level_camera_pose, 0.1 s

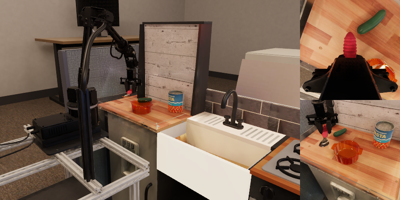R -84 275 1059, -1 100 -1, 97 0 -26, 21. Camera 346, 0 29 96, 100 0 0
R479569515499600499597500474021

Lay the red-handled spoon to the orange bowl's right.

R484569509499600499595500468010
